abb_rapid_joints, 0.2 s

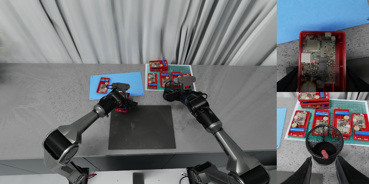R joints 20 71 -63 -19 40 24, 349 -199 170, 76 6 -64, 9 -100 1, 31. L joints -40 95 -77 16 54 -40, 345 83 66, 50 -6 -86, -13 -99 -1, 60. Camera -95 18 821, 56 -2 -83, -1 -100 2
T_ROB_R: MoveAbsJ [19.7,71.2,-63.0,-18.6,40.2,23.9], vmax, fine, tool0;
T_ROB_R: g_MoveTo 30.8;
T_ROB_L: MoveAbsJ [-40.2,94.9,-77.2,16.3,54.1,-40.4], vmax, fine, tool0;
T_ROB_L: g_MoveTo 59.7;

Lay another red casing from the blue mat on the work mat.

T_ROB_R: MoveAbsJ [19.9,71.6,-63.5,-18.2,38.8,24.1], vmax, fine, tool0;
T_ROB_R: g_MoveTo 29.7;
T_ROB_L: MoveAbsJ [-47.8,95.6,-75.9,20.9,58.1,-51.0], vmax, fine, tool0;
T_ROB_L: g_MoveTo 48.4;
